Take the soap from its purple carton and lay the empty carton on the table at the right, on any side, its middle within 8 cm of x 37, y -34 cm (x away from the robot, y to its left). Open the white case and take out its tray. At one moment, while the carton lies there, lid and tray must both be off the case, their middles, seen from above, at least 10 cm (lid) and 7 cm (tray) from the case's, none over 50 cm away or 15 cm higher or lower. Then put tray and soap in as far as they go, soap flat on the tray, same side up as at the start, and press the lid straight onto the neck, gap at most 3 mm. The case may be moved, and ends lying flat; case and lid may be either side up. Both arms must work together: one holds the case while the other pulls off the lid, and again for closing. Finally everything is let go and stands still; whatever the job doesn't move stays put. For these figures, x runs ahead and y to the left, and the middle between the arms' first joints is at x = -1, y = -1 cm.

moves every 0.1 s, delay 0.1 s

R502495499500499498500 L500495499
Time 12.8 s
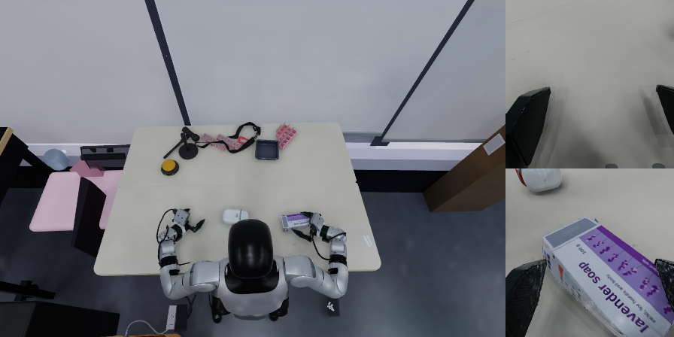C559 R546770350420533549553501585082e570745283 L440779361554543573581499441082e432749285

R504491498499497497500 L499491499500502501500
R507486498498492491500 L498481497499504502500
R510482500498487486500 L498474497499506502500
R512483503499482480500 L505475496499512504500
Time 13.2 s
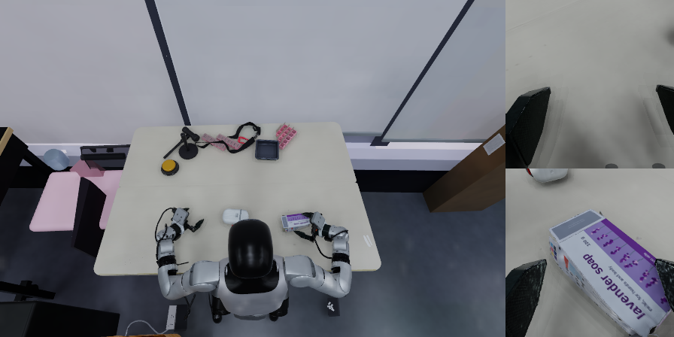C559 R548768348419544540545502589082e573741286 L439774361555546570578501438082e430747285

R513489504498479477500 L511481496498516506500
R514495504496478475500 L519490497497522509500
R515496503495478475500e511469530 L525497496495525510500
R516497503495478475500e508469529 L525502495494527512500
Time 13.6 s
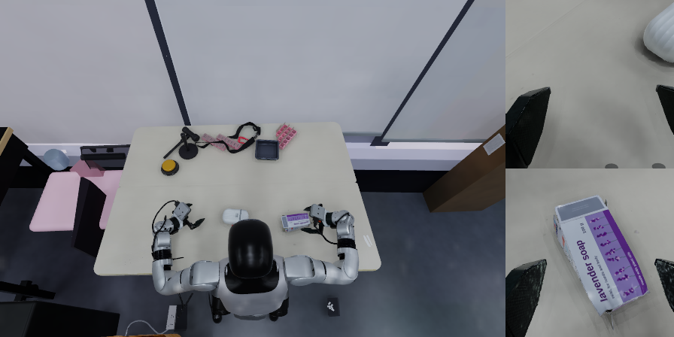C559 R552765350428568517519496598082e577732296 L446768361566552553560505420082e426742290

R515497502495478475500 L524504494494527513500
R514501502496480479500 L523505494494527514500
R517503501496483480500 L523505493494527514500
R515504502498490487500e498489514 L522505493494527514500
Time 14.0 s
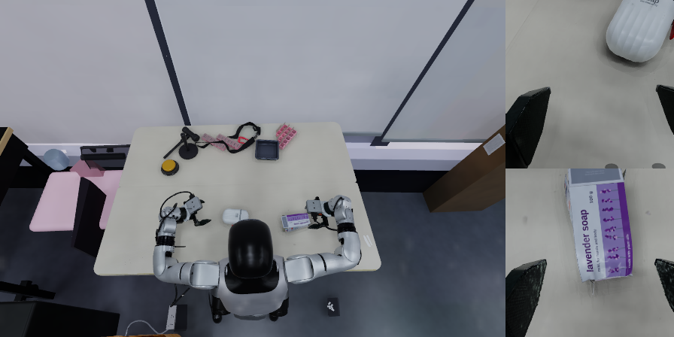C559 R557765351447585496493500600082e578725304 L456767360571565526528507404082e426738301

R511504502500494493500 L521505494494527514500
R506501503501498498500 L521506495494525513500e509485531
R502497506503498500500 L521506495494523512500e511484529
R500495506504499500500 L519508494495516508500
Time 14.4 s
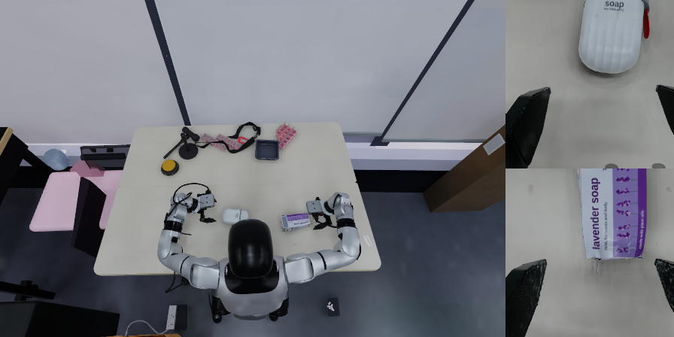C559 R560768350452588491490504599082e577723307 L464768360564577500495504400082e429734311

R500494506504499500500e502487502 L519509495496509504500
R499494506504499500500e502485502 L513507497498503502500
R498494505503499501500 L509503501e500493505
R497496504503499502500 L505500502e498492503
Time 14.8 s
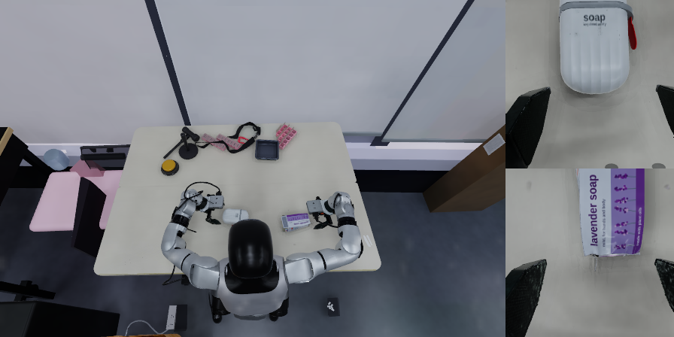C559 R560768350453588490489505599082e577721308 L469771358560580491487499401082e431733315

R499493506504499501500 L504498501
R500492507505499501500 L503498502
R500493507504499500500 L501496503
R500493507504499500500 L501496504
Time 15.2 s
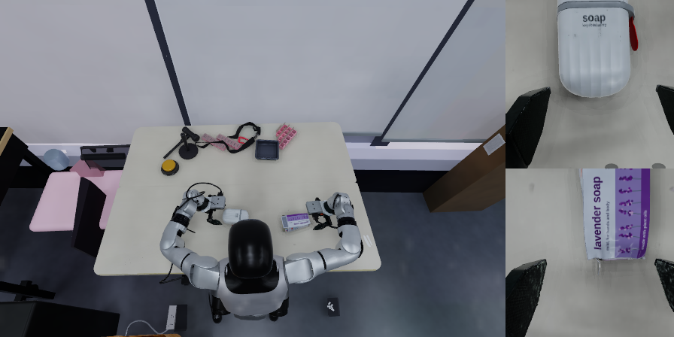C559 R560768349453588490488505599082e577721308 L470772357560580490486498401082e430732316

R500493507504500500500 L501496504
R500493506504500501500 L501496504
R500493506504500501500 L501496504
R500493506504500501500 L501496504
R500493506504500500500 L501496503
R500493506504499500500 L501495503
R500493506504499500500 L501495503
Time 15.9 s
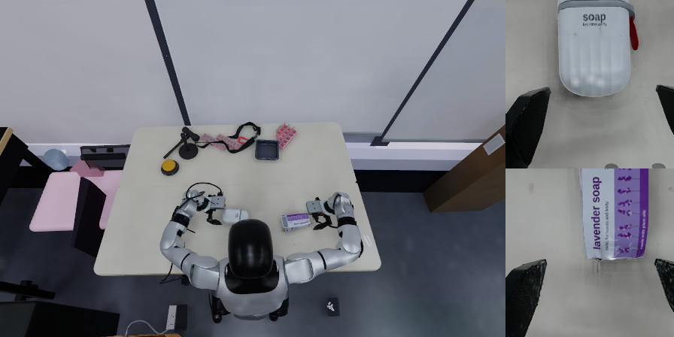C559 R560768350453588491489505599082e577721308 L470772357560580490486499401082e430732316

R500494506504499501500 L501496504
R499494507504499501500 L500496504
R498496509505499501500 L503499504
R495499511507499501500 L507502504501499498500
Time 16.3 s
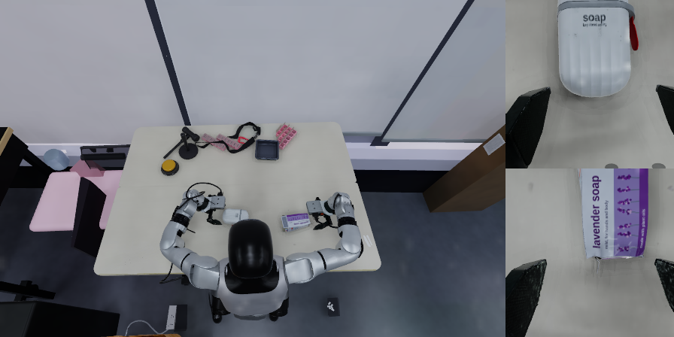C559 R560768350452587491489504599082e577721308 L470772357560579490486498401082e431732316

R491506512507499500500 L513508504502498498500
R488512512507499500500 L517514504502497499500
R486515509505499500500 L517515503
R488515506504499500500e498502503 L516515502e506503504
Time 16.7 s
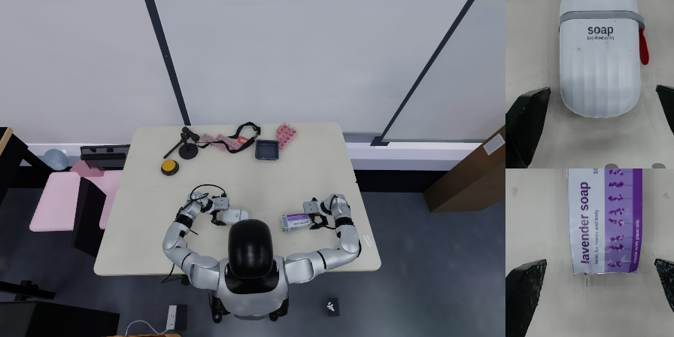C559 R556773352452588494489501599082e577723308 L476776358562578492488500401082e432734316

R491509505504499500500e499498503 L510510502e503500504
R493504504503499501500 L507506501
R495498506504499501500 L504500503
R497494507504499501500 L503498503
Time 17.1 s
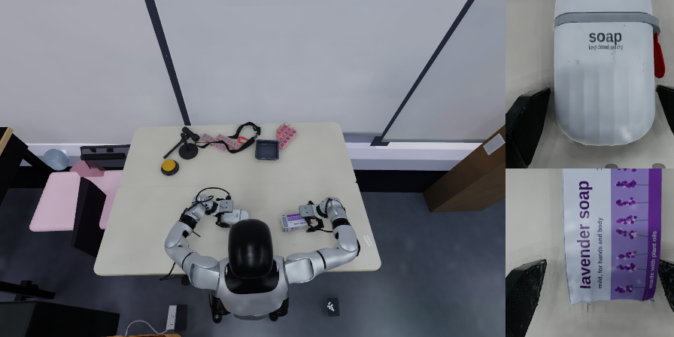C559 R554778351453588494489501599082e576724309 L478780357561579493488500401082e434735317

R497493508504499501500 L502497504
R498493508504499501500 L502496504
R498493508504499501500 L502496504
R498493508504499501500 L502496503
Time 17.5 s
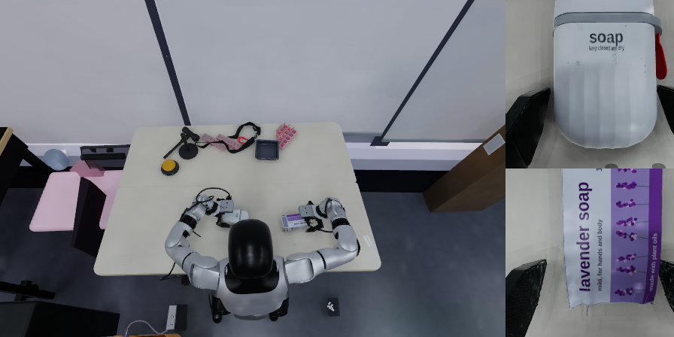C559 R554778351453588494488501599082e576724309 L478780358561579493488500401082e434735317

R498493508504499501500 L502496503
R498493508504499501500 L502496503
R498493508504499501500 L502496504
R498493508504499501500 L502496504
R498493508504499501500 L501497503
R498495505503499501500 L501498502
R499496504 L501498502
R499497502 L501498502
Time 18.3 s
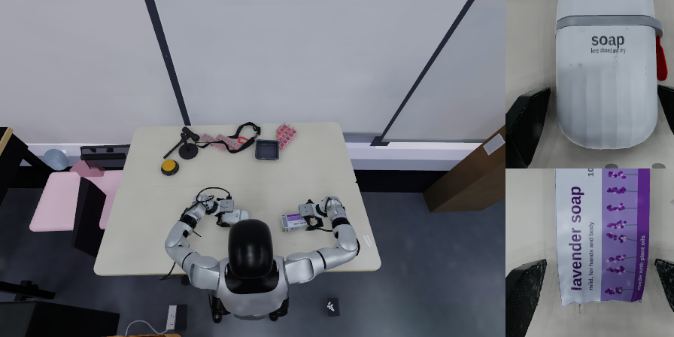C559 R554777352453588495487498599082e576724309 L478780358561579493488500401082e434735317

R499498502 L501498502
R499498502 L501498502
R499498502 L501498502
R499498502 L501498502
R499498502 L501498502
R500499501 L501498502
R500498501 L501498502
R500499501 L500498502
L500498502
hold
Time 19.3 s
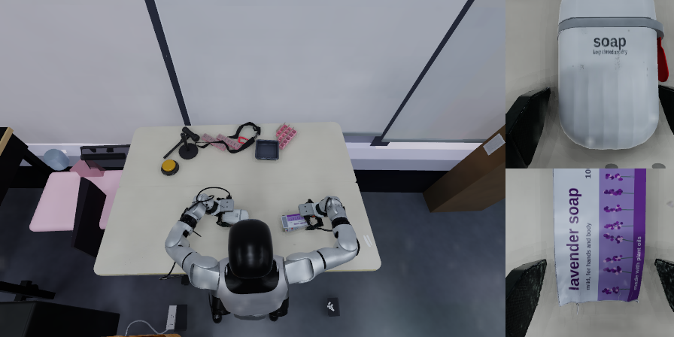C559 R553777353452588496487498599082e576724309 L478779358561579493489500401082e434735317

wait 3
R500499501501500500460 L500500501500500499460
R500499500500500500460 L500500500500500500460
R500500500500500500460 L500500500500500500460
R500500500500500500460 L500500500500500500460
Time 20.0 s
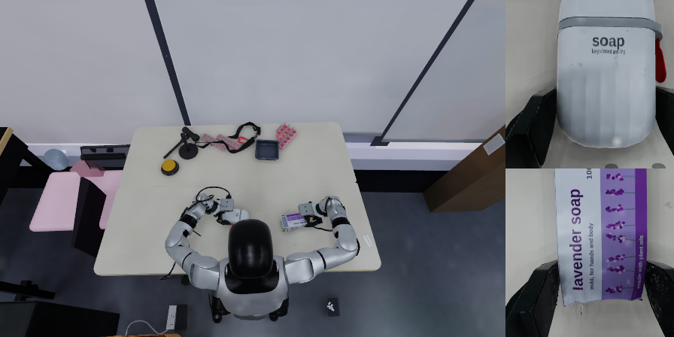C559 R553776353452588496487497599058e576724309 L478779358561579493489500401068e434735317

R500500500500501500460 L500500500501500500460
R500500500500500500460
R499497503499501499490 L501498499
R498495505498501497490 L501496497
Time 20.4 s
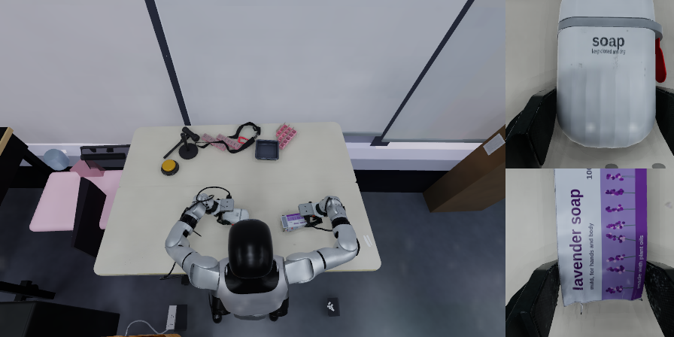C559 R553776353452588496488497599058e576724310 L479779358561579494489501401067e434735317

R495492516498504494490 L503495493499502500490
R492492522497507491490 L505495490499504500490
R491494530497512490490 L505500490499504500490
R491496532497515488490 L504505491500503500490
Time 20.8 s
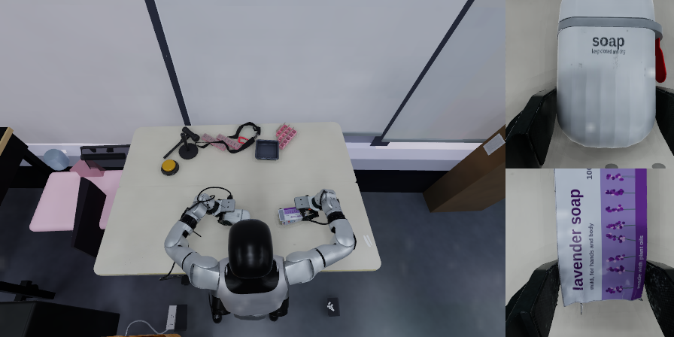C559 R549772361458591499495499600058e573723316 L480777357562578492486501401067e433735317

R493496527498514485490 L501507494
R496495520498512482490 L501506496
R498493510498507480490 L500504499
R497492505498503480490e489484516 L500504499
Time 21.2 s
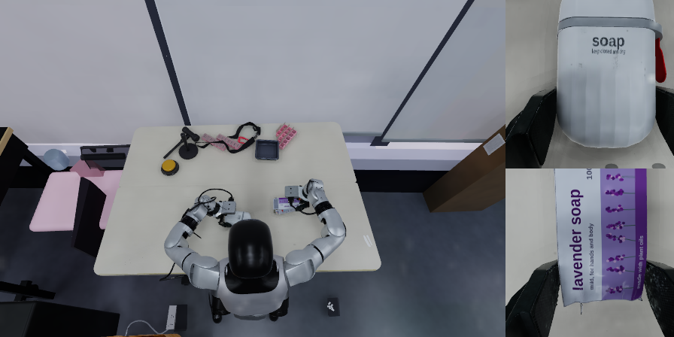C559 R545770370475597502508500600058e567722323 L481778355562578491485501401067e433735317

R499493501498502482490e491483513 L499503499
R499496498498501485490 L499503498
R499498497498501488490 L499503499
R497496500499500489490 L499503499
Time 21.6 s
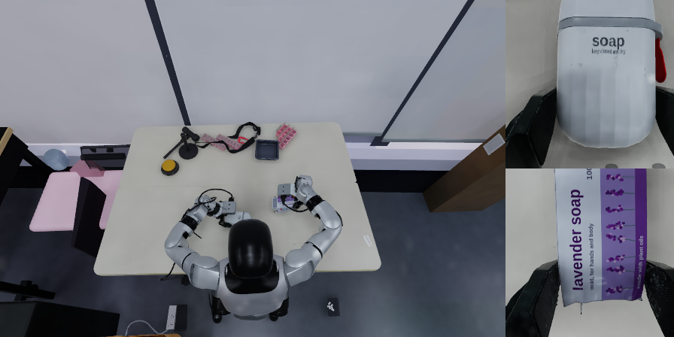C559 R544768370492600500509501600058e564718328 L481779355562578491485500401067e433735317

R503494502499500489490 L499503499
R508494501500500489490 L499502499
R516494501500500490490e499486502 L499502499
R520495500501500491490e502485499 L499502499
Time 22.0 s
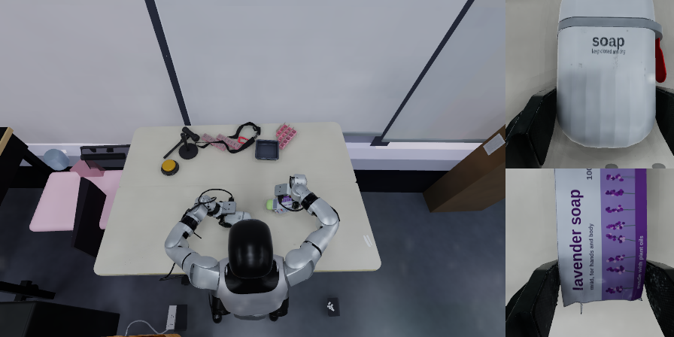C559 R546766370504600499509500600058e563715329 L481779355562578491485500401067e433735317

R527497497500500494490 L499502499
R532499496499500495490 L499502499
R534497497500499497490
R537498497
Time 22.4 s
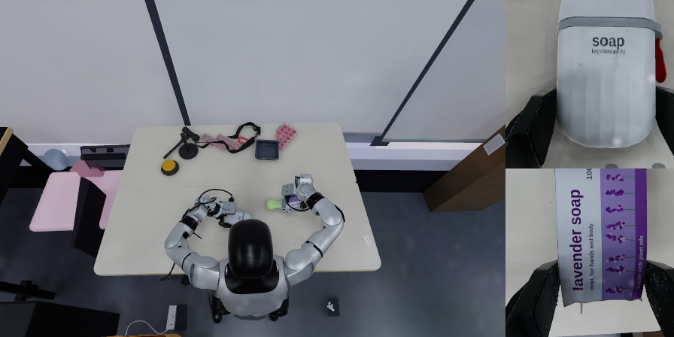C559 R556765369510600499510500600058e565712327 L481779355562578491485500401067e433735317

R530499497
R521499499
R511499501
R505499501e499495500
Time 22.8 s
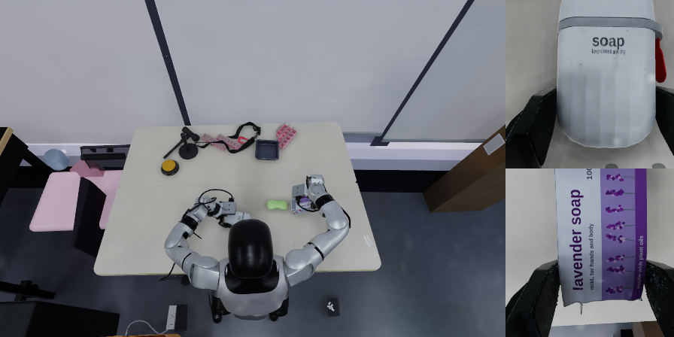C559 R565765368510599499509501600058e568711324 L481779355562578491485500401067e433735316

R502500501e499495501
R502500500
R502500500
R502499501
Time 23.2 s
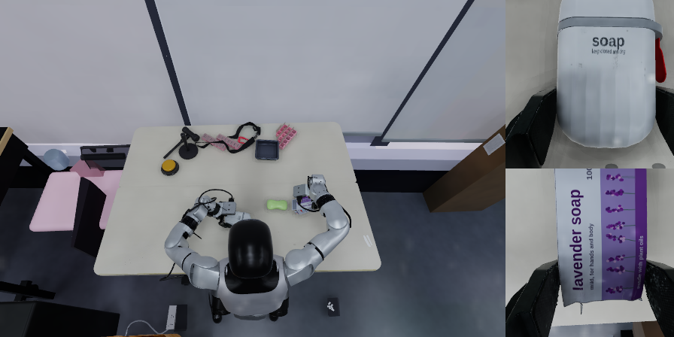C559 R565765368510600498509501600058e568710324 L481779355562578491485500401067e433735316

R502498502
R502498502
R502498502
R502498502
R502498502
R502498502
R502498502
R501499501
hold
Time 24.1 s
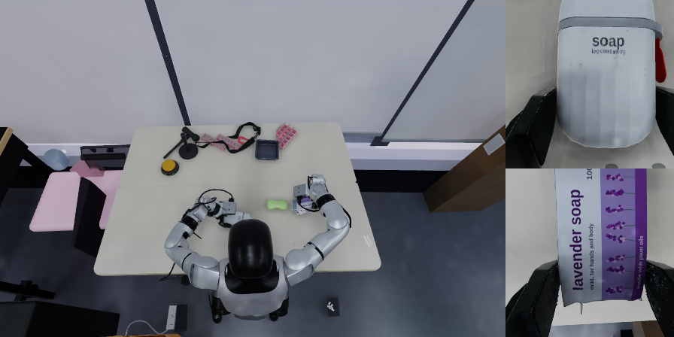C559 R565765368510600498509501600058e568710324 L481779355562578491485501401067e433735316

R503500502502503500490
R504501503503506502490
R507504505506514507490
R510507507508520510490
R511507509509524512490
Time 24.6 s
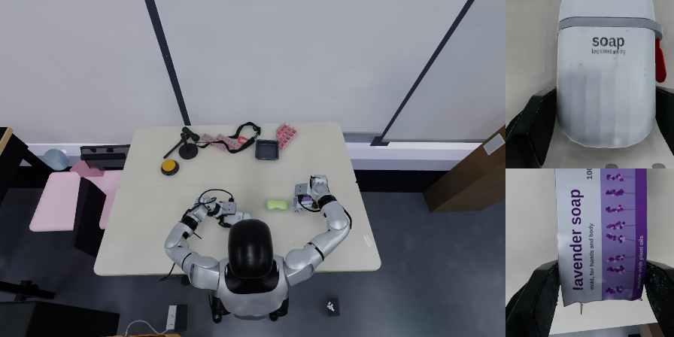C559 R567767369503600503522496597058e569711323 L481779355562578491485501401067e433735316

R511506510510525513490
R512506510510526513490
R511507509510525513490
R512506510510525513490
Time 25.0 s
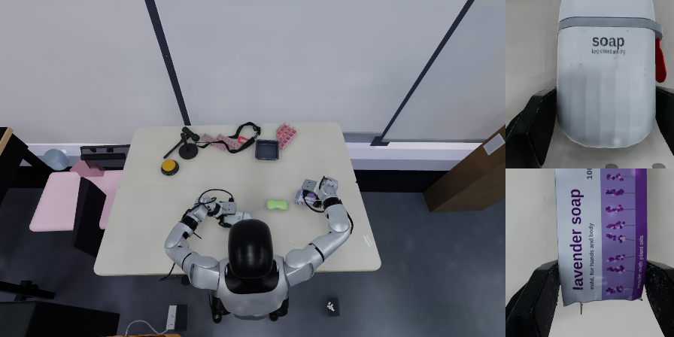C559 R571769373490598515552492585058e570714322 L481779355562578491485501401067e433735316

R511506510510525513490
R512506510510526513490
R511507509510525514490
R510507509509522512490
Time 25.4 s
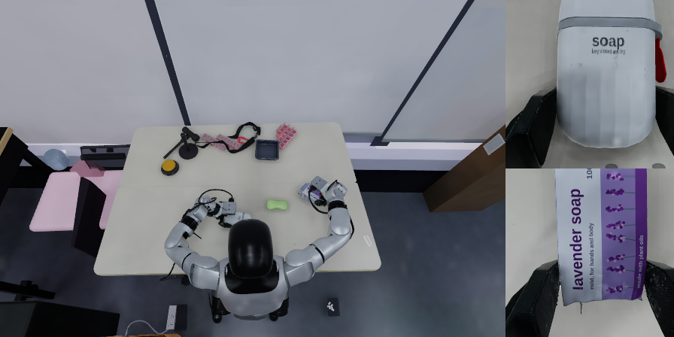C559 R575772376481593530576494565058e571717320 L481779355562578491485501401067e433735316

R509508508508520511490
R506510505505513507490
R504512502503508504490
R502509502501503501490
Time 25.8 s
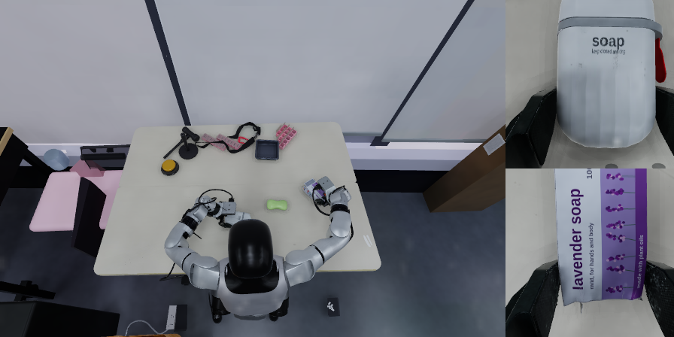C559 R577775378478589540587499550058e571720320 L481779355562578491485501401067e433735316

R502508500
R502505499
R502504497
R501504497
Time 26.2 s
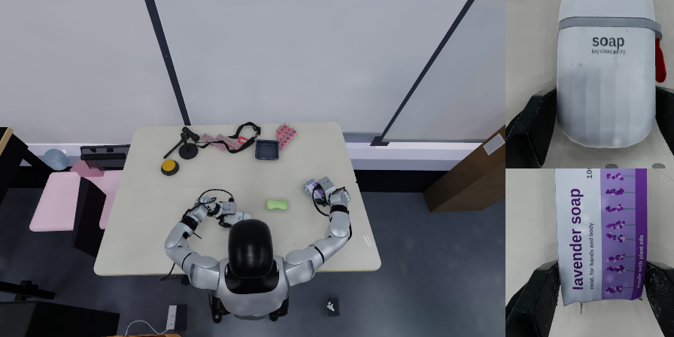C559 R577776379478588542587499549058e570721320 L481779355562578491485501401067e433735316

R501504497
R502504496
R501504497
R501504497
R502504496
R501504497
R501504497
R502504496
R501504496
R501504496
R502504496498500499524
R502504496498500499524
R502504496498500499520
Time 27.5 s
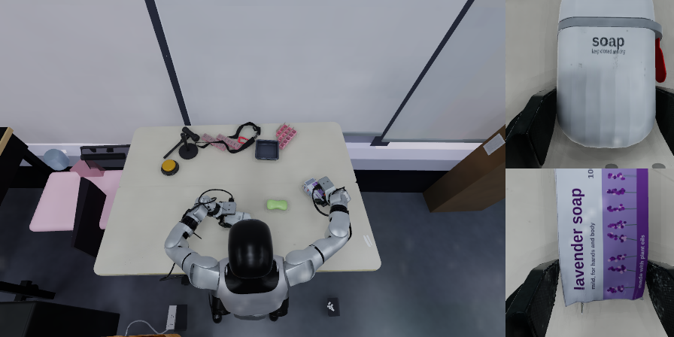C559 R577776379478588542587499549077e570722320 L481779355562578491485501401067e433735316

R502504496
R502504497
R502504497
R502503497
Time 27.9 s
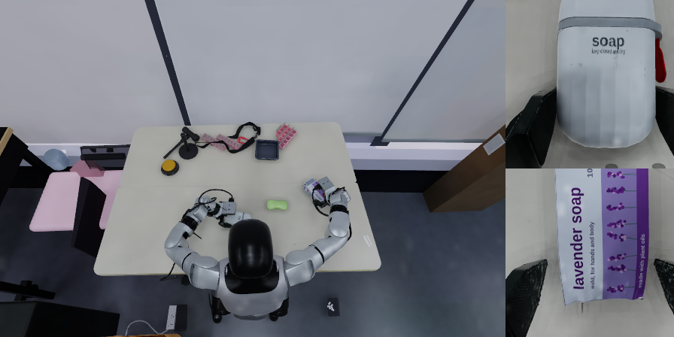C559 R577777379478588542588499548081e570721320 L481779355562578491485501401067e433735316

R502497496
R503491494
R503480491
R501473489500499500500
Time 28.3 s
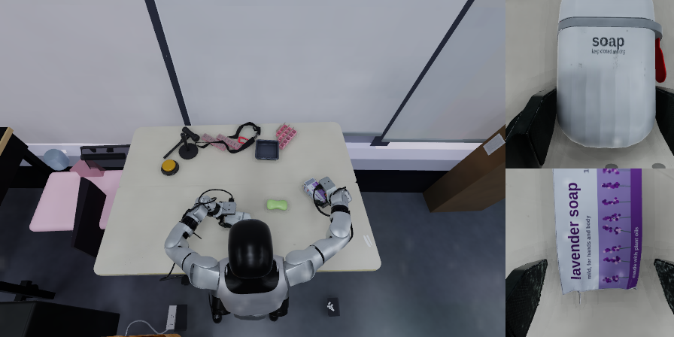C559 R579773378479589541588498548081e572719318 L481779355562578491485501401067e433735316

R488471485502495503500
R473473484503491507500
R455481481505486510500
R443485481508483513500
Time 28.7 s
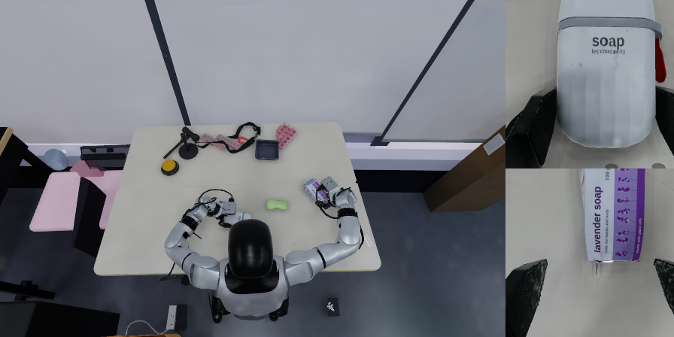C559 R573764371471586542584501555081e577713310 L481779355562578491485501401067e433735316

R435492480511479515500
R432496482513477517500
R432500481513477518500
R433501480513477518500
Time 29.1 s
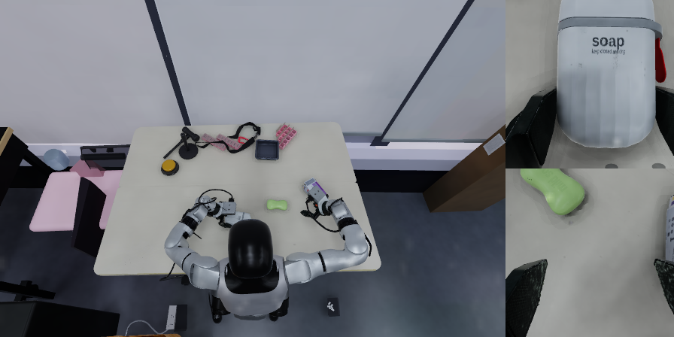C559 R552764362445573540566509575081e579711303 L481779355562578491485501401067e433735316

R435502479513478517500
R436505477513478516500
R439507476512478515500e499533499
R441508476512478515500e496540501
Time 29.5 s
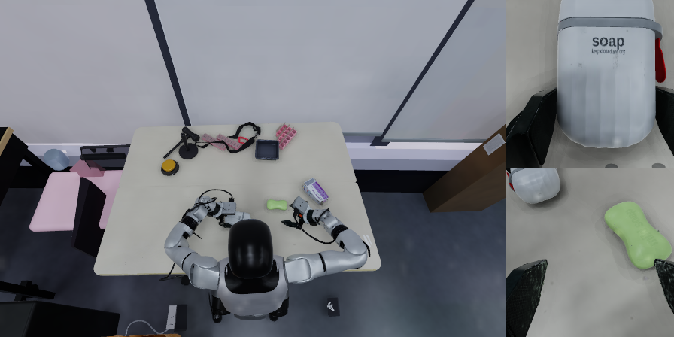C559 R529766354421553531543510590081e579718302 L481779355562578491485501401067e433735316

R448508485511482511500
R454510492510485508500
R463517497506489505500
R467520500504492503500
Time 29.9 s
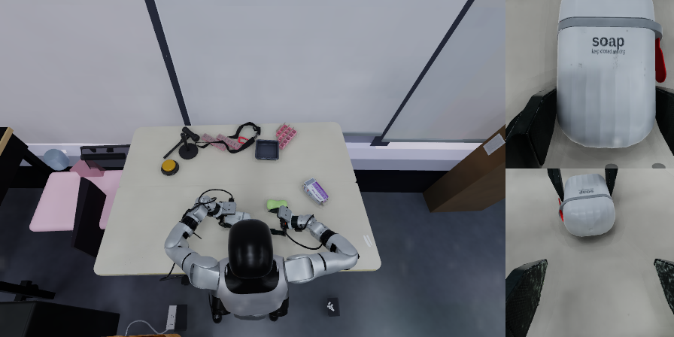C559 R511769350410537521524505597081e575731305 L481779355562578491485501401067e433735316

R476517501502494501500
R483513499501496500500
R492508498
R495504497
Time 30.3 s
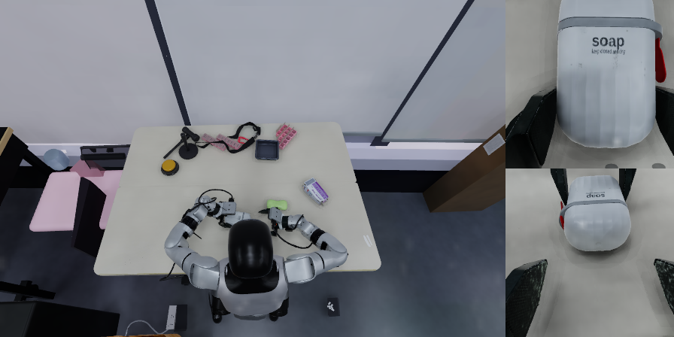C559 R504773351408536517519503598081e571737308 L481779355562578491485501401067e433735316

R497501497
R497500497
R497500497
R497500497
R497500497
R497500496
R497500496
R498499497
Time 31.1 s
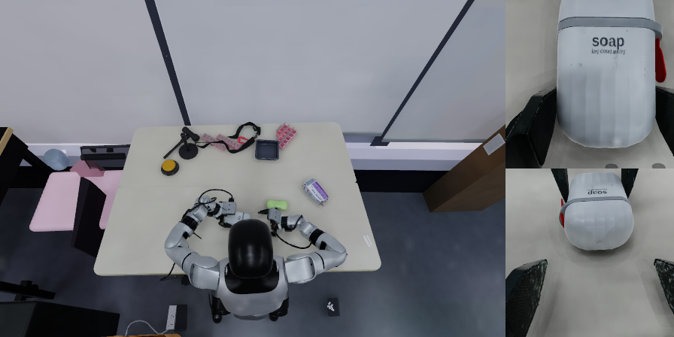C559 R504774351408536517519503598081e571738308 L481779355562578491485501401067e433735316

R498499497
R498499497
R498499497
R494500498501499501500
R490501500
R481503502501499502500
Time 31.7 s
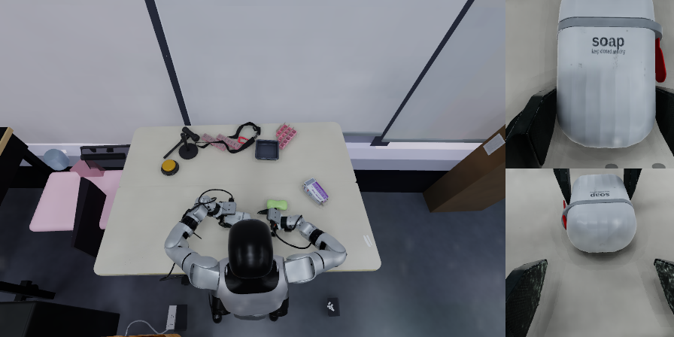C559 R502773350408535516518502598081e569739309 L481779355562578491485501401067e433735316

R476505505
R475507505
R478507504
R485506502
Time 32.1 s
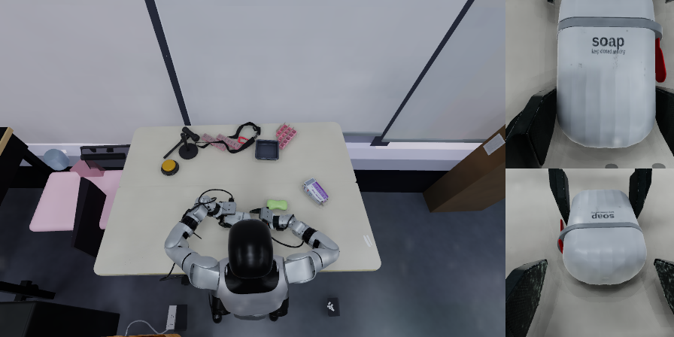C559 R493774352407533516518502598081e565742312 L481779355562578491485501401067e433735316

R490505501
R495503500
R497502499
hold
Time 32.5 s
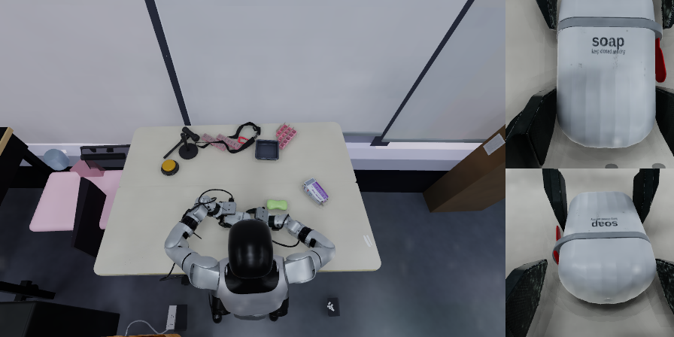C559 R491775352407534516518502598081e563743313 L481779355562578491485501401067e433735316

hold
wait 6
R500499500501499501460
R500499500501499501460
R499499498500499501460
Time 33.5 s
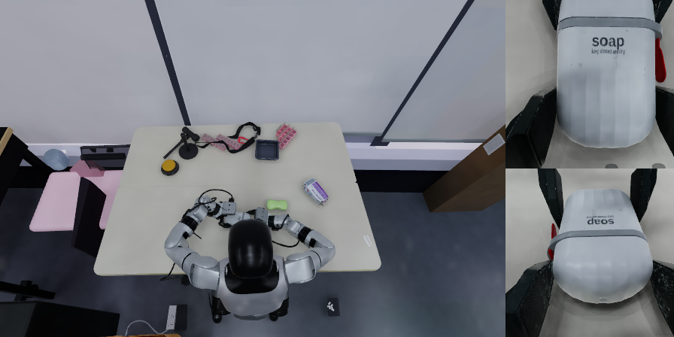C559 R491776353408534517519502598068e563743313 L481779355562578490484500401067e433735316

R499499498500499500460
R499499498500499500460
R502499498
R505499497
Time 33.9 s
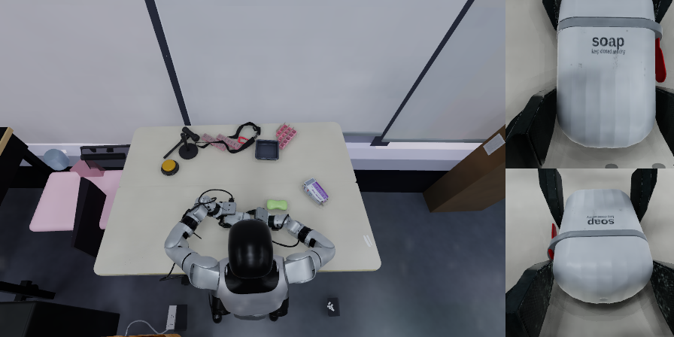C559 R491776353408534517519502598068e564743313 L481779355562578490484500401067e433735316

R511498496
R517498495
R524497494499500499490 L498500501
R526495494499500497490
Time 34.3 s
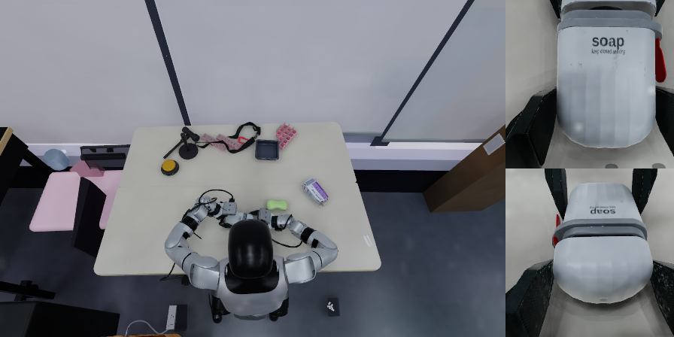C559 R497776351408536516517501598068e567740312 L481779355562578491484501401067e433735317

R528494495497500487490 L500498500500500502490
R528496496495500478490 L501495500500500504490
R529499496493500470490 L502490499500501509490
R529502494491501466490 L504486498501501512490
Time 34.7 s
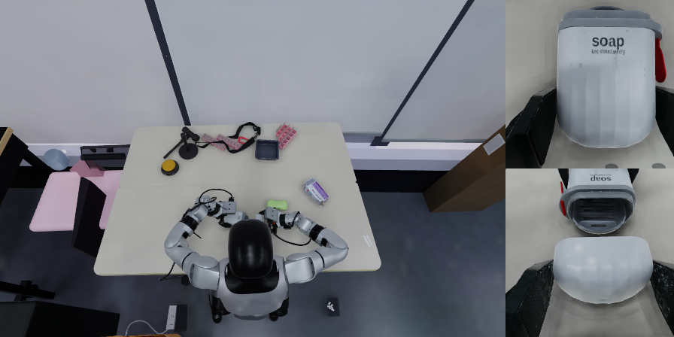C559 R507774351419557514516498599068e571731313 L480778356557582492488499401067e434734318

R531505493490501463490 L507484497502502516490
R533507492489502462490 L507487496503502520490
R536508492489502461490 L507490496503502521490
R538508492489503460490 L506493495503502520490
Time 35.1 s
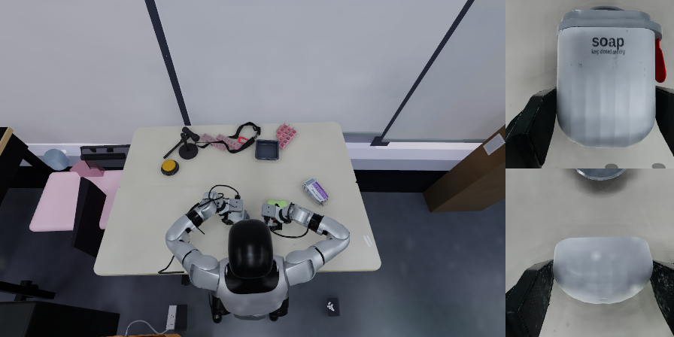C559 R516774351452588509514497599068e569722321 L482773356538593495487500401067e436729323

R539507492490503460490 L504495496502501517490
R541506493491503459490 L503496496502501515490e515483514
R541504496492503460490 L501497497502501512490e512484511
R541503497492504461490 L500499496501502511490
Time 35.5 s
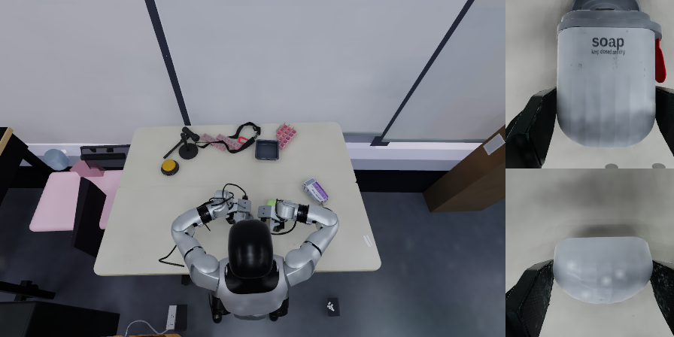C559 R526775349498600501511499599068e560717330 L482771356518598498488501401067e441724328

R534506498494505470490 L495501497500502507490
R526509499496504478490 L489500500500503504490
R516511501499503488490 L482500502500503500490
R509511503501502494490 L479501503499503497490
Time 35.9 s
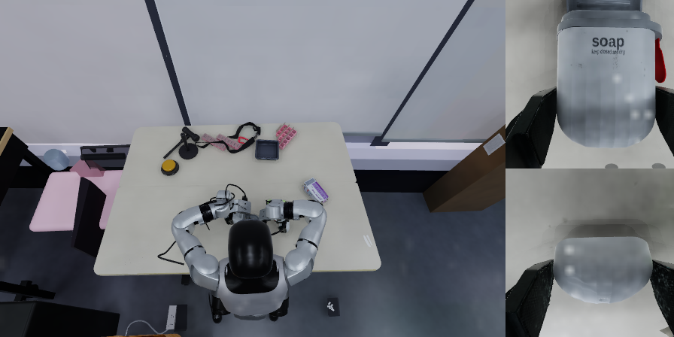C559 R534778348526596495512502599068e551716335 L476772356511599498489499401067e440721328

R505510503501503498490 L476500505499503493490
R503508503 L476498507499504489490
R502504504 L478499506499504486490
R502502503e498494501 L482499506499504485490e483496485
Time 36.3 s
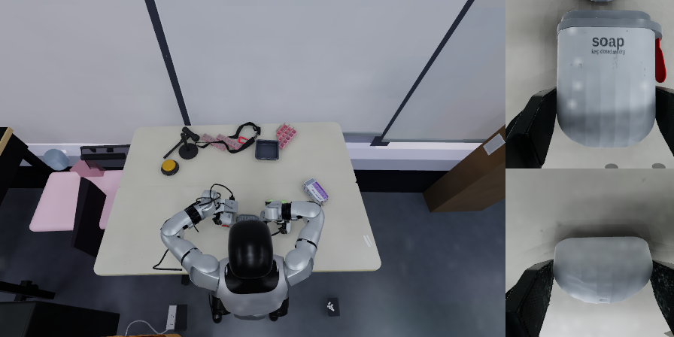C559 R535781348528596495514501599068e550717336 L464774356519598495489497401067e432721322

R502501502e498493502 L490500506498504481490e488500488
R501501499 L495502504497503477490
L499504502497503474490
L500502504498502474490
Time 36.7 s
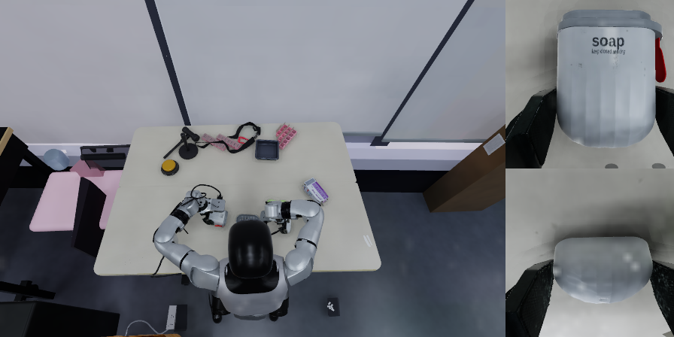C559 R535781348528596495513501599068e550716336 L460777357541591492488497401067e429723317

R501499502 L501502504499502480490
R501499502 L502503503499502485490
Re497492502 L502502501500502491490
Re497490502 L502502500500501494490
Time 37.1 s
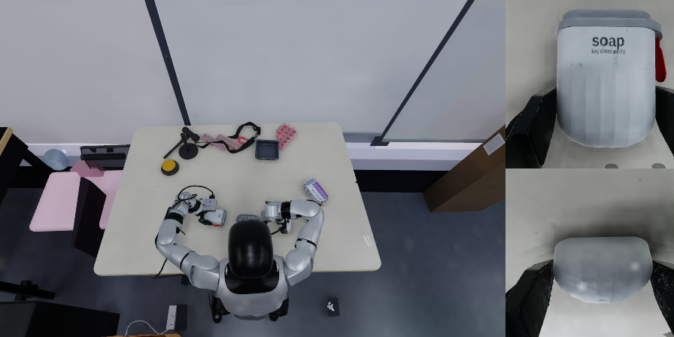C559 R535781349528596496513500599068e550716336 L459779358558581491487498401067e429727317

L503501499500502497490
R501502498 L504500499
L503500499
L503500499
